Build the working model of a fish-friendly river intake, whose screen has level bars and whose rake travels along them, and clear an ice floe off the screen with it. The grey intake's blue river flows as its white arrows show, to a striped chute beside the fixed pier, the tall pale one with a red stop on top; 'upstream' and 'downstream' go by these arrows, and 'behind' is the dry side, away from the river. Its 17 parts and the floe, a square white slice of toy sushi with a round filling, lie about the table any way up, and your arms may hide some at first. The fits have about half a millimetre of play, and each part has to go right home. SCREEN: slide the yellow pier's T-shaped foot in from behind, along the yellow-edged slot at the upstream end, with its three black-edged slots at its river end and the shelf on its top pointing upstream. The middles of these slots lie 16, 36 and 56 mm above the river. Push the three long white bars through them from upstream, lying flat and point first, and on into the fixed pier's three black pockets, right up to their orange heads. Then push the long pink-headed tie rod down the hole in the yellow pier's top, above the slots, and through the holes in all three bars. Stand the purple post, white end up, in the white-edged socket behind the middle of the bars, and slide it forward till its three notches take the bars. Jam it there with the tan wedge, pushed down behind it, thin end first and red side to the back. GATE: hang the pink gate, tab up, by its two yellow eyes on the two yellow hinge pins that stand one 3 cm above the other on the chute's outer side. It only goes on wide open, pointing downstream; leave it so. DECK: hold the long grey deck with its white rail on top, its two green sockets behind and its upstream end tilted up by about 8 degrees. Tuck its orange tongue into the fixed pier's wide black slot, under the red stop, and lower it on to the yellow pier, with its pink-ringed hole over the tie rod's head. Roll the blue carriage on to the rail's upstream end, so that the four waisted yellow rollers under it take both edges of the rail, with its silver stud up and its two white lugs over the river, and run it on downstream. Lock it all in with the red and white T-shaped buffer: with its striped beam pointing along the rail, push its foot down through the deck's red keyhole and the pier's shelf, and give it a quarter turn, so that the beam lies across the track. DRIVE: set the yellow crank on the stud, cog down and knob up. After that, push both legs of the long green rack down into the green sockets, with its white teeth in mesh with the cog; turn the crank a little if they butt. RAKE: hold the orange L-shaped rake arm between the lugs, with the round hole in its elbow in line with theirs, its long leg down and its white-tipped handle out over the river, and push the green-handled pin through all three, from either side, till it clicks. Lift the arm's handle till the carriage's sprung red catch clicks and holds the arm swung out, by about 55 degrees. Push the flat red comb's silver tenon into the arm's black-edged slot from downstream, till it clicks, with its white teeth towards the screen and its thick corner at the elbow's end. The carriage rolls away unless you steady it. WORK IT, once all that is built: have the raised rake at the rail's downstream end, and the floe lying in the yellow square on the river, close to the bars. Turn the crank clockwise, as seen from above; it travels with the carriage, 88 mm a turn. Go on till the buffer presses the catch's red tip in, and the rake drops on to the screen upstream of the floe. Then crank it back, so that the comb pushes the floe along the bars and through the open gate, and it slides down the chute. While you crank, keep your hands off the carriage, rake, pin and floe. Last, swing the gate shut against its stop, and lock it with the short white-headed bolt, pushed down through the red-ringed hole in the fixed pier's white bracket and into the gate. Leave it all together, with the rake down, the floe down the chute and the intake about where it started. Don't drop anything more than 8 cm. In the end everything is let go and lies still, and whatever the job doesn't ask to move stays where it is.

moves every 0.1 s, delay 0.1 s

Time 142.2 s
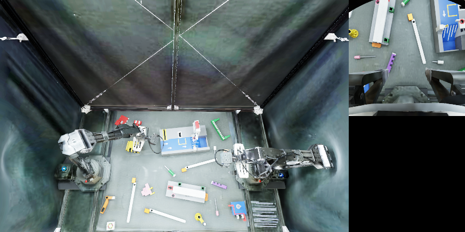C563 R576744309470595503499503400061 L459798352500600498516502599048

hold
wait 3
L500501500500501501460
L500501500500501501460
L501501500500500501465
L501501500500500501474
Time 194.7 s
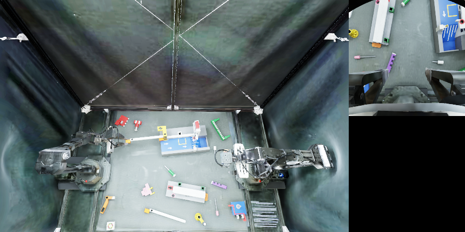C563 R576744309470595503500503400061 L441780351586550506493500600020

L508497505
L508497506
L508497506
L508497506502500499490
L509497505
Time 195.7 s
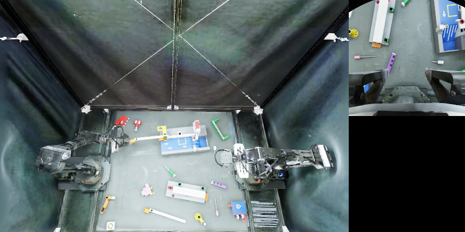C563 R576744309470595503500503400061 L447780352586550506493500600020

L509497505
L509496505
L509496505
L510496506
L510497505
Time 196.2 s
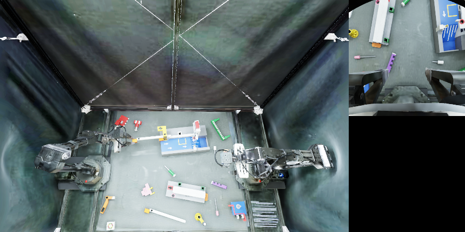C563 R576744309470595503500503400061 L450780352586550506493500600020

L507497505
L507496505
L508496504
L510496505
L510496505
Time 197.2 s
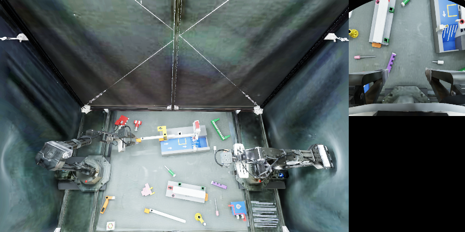C563 R576744309470595503500503400061 L456780353586550506493500600020

L511495505
L511495505
L511495504
L511495505
L508495505
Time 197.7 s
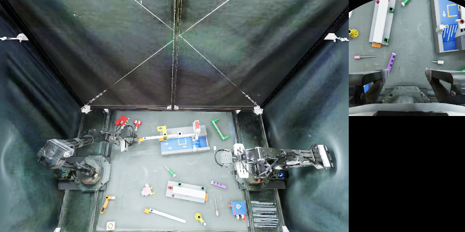C563 R576744309470595503500503400061 L460780353586550506493500600020

L508495504
L509495504
L511495504
L511495505503501499490
L511495505
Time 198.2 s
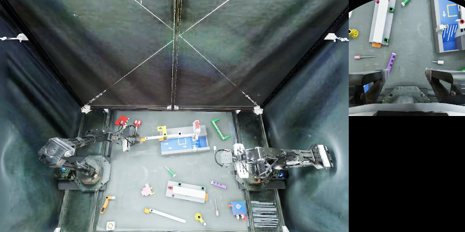C563 R576744309470595503500503400061 L462780353586550506493500600020

L511495505
L513494504
L500500500500500500490
L500500500
L500499499
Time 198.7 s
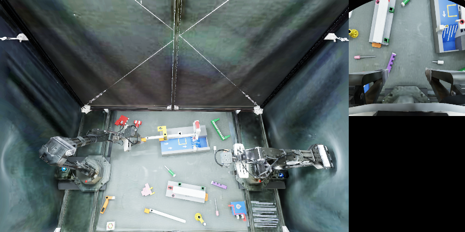C563 R576744309470595503500503400061 L463782354585552507493499600019

hold
hold
hold
L500496500500500501490
L499495499500500502490
L499493500501500503490
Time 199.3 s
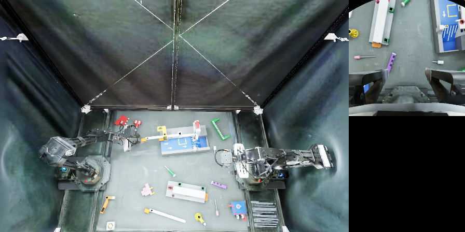C563 R576744309470595503500503400061 L463781354585552507492501600019

L500500500500500500490
L500500500500500500490
hold
hold
hold
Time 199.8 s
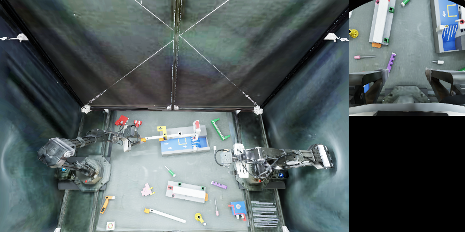C563 R576744309470595503500503400061 L463781353585553507491501600020

L500499500500500500514
L500499499500500500508
L500499500501500500507
hold
hold
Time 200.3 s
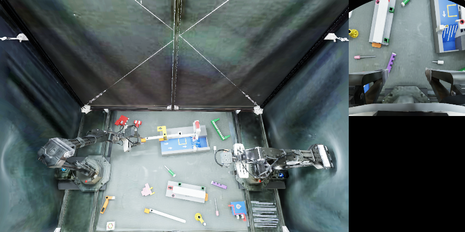C563 R576744309470595503500503400061 L463781353584553506491502600028

hold
hold
hold
hold
hold
L500500500500500500472
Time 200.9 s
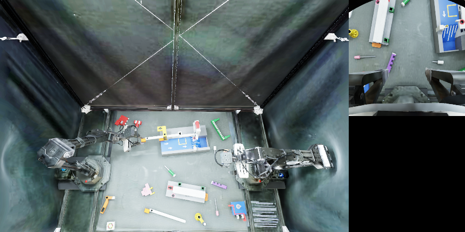C563 R576744309470595503500503400061 L463781353585553506492501600028

L501500501500500500472
L500500500500500500481
L500500501500500500481
L500500501500500500481
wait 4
L500499500500500501490
L501497501500500503490
L501496501500500504490
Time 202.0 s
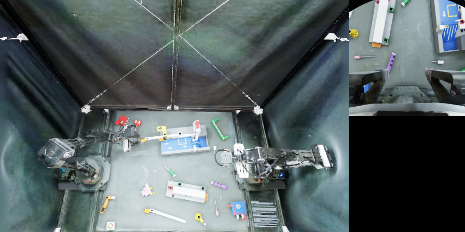C563 R576744309470595503500503400061 L463781353584554506492501600020

L501495501501500504490
L501497501
L502497501
L502498502
L501497501
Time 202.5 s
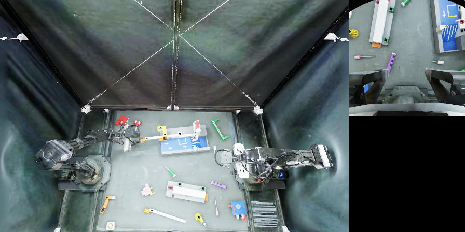C563 R576744309470595503500503400061 L463780353582557507491501600020

L502497501
L502497501
L502498501
L501498501
L501498501
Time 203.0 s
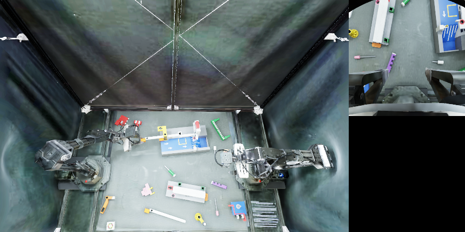C563 R576744309470595503500503400061 L463780353582557507491500600020

L501498500
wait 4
L504499501
L507500501500501499490
L509500501
L500500500500500500490
L500500500
hold
hold
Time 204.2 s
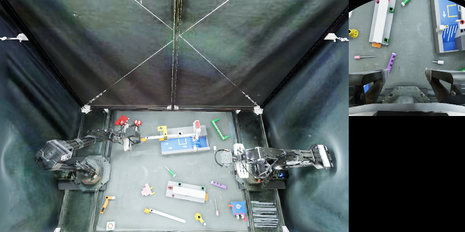C563 R576744309470595503500503400061 L463780354582557507492500600020

hold
L501498499
L500496500
L500496500
L500498498
L500499499
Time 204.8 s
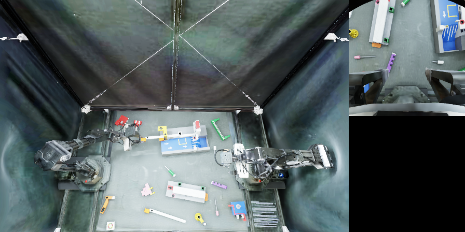C563 R576744309470595503500503400061 L463779354582557507491500600020

L499500498
hold
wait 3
L502502499
L505503499
L508504500500501500490
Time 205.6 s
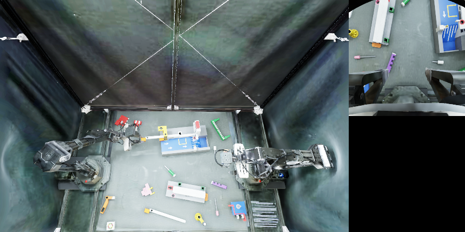C563 R576744309470595503500503400061 L464778354582557507491500600020

L507504500
L507503500
L508503500
L509503500
L507502500
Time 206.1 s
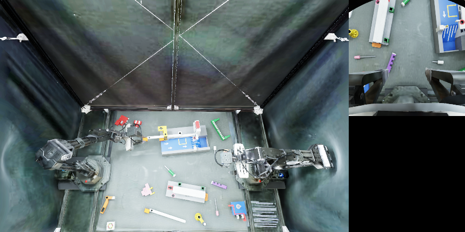C563 R576744309470595503500503400061 L466779354582556507492500600020

L507502500
L508503500
L509503500
L506503499
L506503499
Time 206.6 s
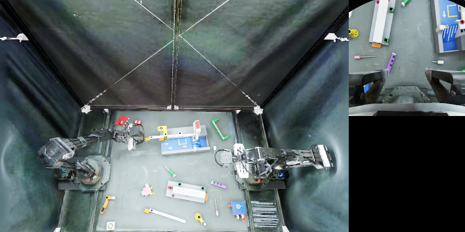C563 R576744309470595503500503400061 L469779354582556507492500600020

L508503500
L509503500
L507503500
L507503500
L508503500
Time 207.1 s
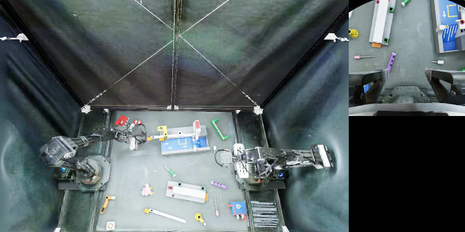C563 R576744309470595503500503400061 L472779355582556507492500600020

L509503500
L507503500
L507503500
L508503500
L509503500
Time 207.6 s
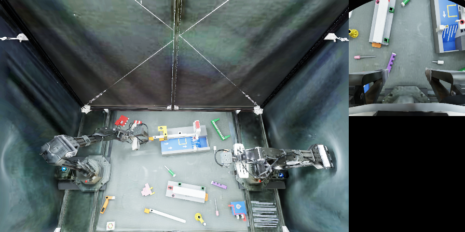C563 R576744309470595503500503400061 L475779355582556507492500600020

L509503500
L509503500
L509503500
L509503500499501501490
L509503500
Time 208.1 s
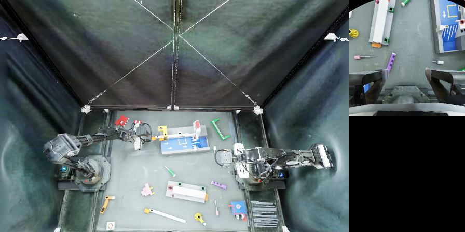C563 R576744309470595503500503400061 L478779355582556507492500600020

L509503500
L509502500
L509501500
L508501500500500500490
L506501500
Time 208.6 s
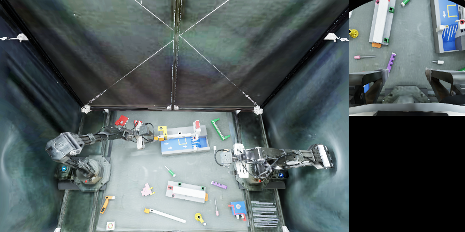C563 R576744309470595503500503400061 L482779356582557506492501600020

L504500500
L502501499
L502500499
L502501499
L502500500
L502501499
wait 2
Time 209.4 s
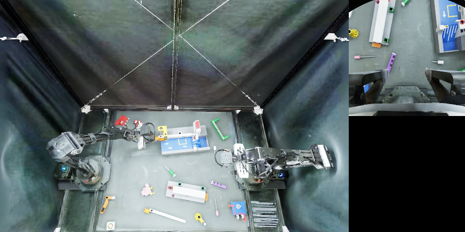C563 R576744309470595503500503400061 L483779356582557506492501600020

hold
hold
L503500500501500500490
L506500500502500500490
L506500500
L506501500500499500490
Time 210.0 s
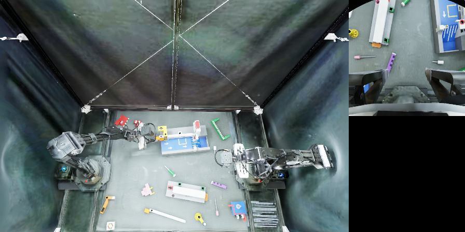C563 R576744309470595503500503400061 L484779356582556507492499600020

L506500501
L506500501
L506500501
L507500501
L508500501
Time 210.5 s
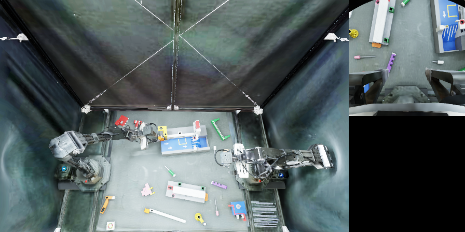C563 R576744309470595503500503400061 L487779356582556508492499600020

L506500500
L507500500
L507500500
L506500501499501500490
L507499500
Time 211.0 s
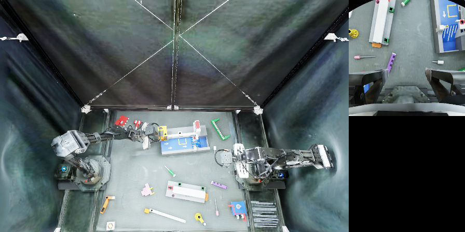C563 R576744309470595503500503400061 L490779356582557508491499600020

L508499500
L500500500500500500490
L500500500
L499500500
L498500499
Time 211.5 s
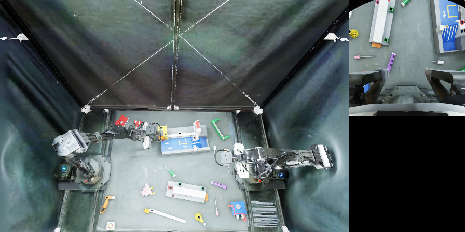C563 R576744309470595503500503400061 L490779357582557507492499600020

hold
L498499500500500500514
L498499500500500500509
L498499500500500500507
L497499502
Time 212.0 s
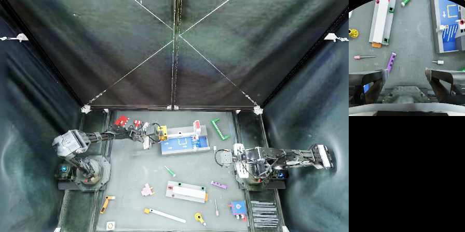C563 R576744309470595503500503400061 L490779356582557506493499600029

L497500502
L497500502
L489495501
L481489500
L484489494499501499500
L492493487498502499500
